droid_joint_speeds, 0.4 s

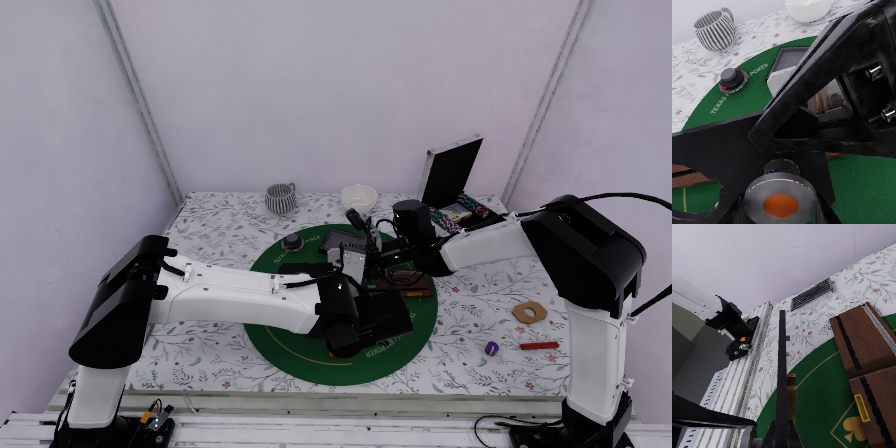R joints 38 115 65 27 -63 11, 282 8 150, -21 96 -18, 86 9 -51, 6. L joints -78 121 95 -52 -59 -59, 237 9 137, 86 8 -50, -5 -97 -26, 39. Camera -167 -1 655, 76 2 -65, 2 -100 0

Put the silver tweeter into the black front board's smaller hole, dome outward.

[0.00, 0.00, 0.00, 0.00, 0.01, 0.00, 1.00, 0.02, 0.04, 0.03, -0.06, 0.01, -0.05, 0.70]
